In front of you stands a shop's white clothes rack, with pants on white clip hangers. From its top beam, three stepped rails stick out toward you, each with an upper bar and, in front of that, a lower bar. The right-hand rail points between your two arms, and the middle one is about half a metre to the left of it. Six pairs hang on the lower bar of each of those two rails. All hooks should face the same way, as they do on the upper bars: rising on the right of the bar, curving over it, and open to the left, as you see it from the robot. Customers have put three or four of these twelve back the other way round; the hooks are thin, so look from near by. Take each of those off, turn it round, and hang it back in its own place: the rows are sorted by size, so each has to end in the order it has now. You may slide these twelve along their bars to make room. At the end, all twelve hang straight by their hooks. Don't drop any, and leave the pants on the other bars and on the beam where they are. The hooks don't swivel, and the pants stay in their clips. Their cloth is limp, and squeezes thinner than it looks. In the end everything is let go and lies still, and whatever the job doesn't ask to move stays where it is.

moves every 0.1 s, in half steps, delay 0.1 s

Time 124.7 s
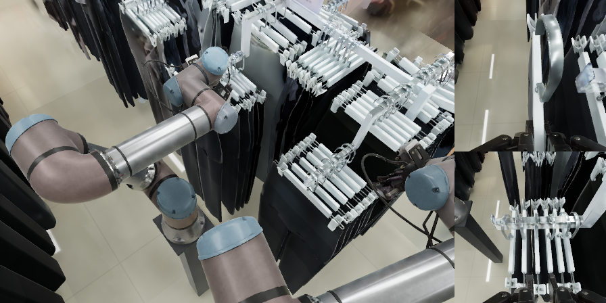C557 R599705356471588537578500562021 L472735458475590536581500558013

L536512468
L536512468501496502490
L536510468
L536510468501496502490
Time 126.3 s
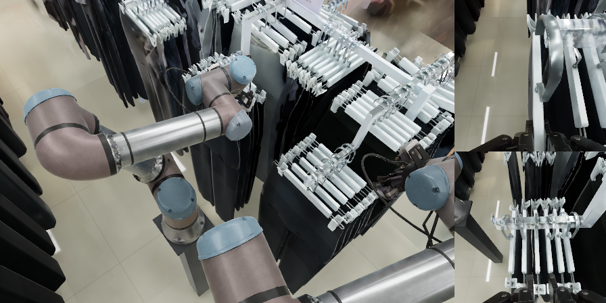C557 R599705356471588537578500562021 L489739453473590535579500561013

L518500529
L515500531
L512500530
L510500531
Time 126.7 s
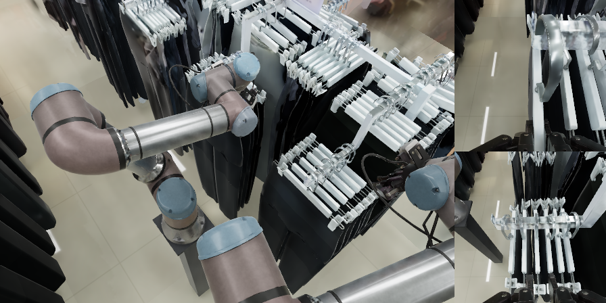C557 R599705356471588537578500562021 L492739456473590535579500561013

L509498525
L502500522
L498500520
L495500518
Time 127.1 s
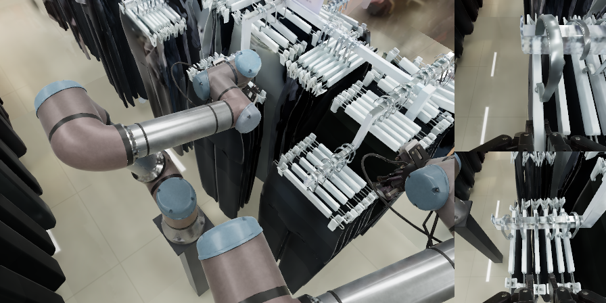C557 R599705356471588537578500562021 L493739460473590535579500561013

L492500517
L491500515
L492500514
L491500513
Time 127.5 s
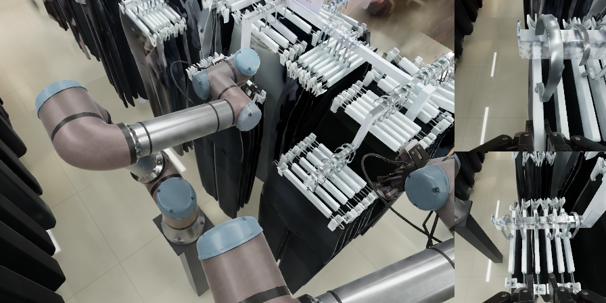C557 R599705356471588537578500562021 L492739461473590535579500561013

L493500511
L493500511
L495500510
L495500510
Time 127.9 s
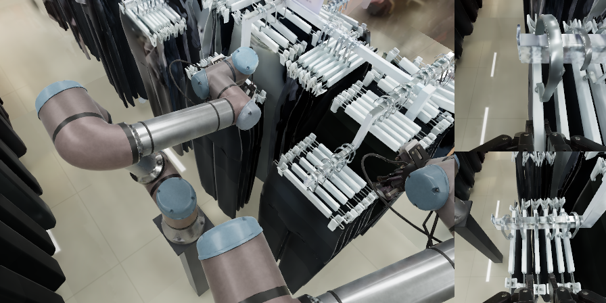C557 R599705356471588537578500562021 L491740463473590535579500561013

L496500509
L495500508
L495500508
L495500508
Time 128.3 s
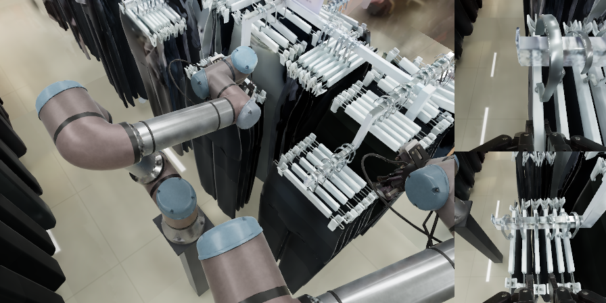C557 R599705356471588537578500562021 L490740464473590535579500561013

L495500508
L495500508
L495500508
L495500508
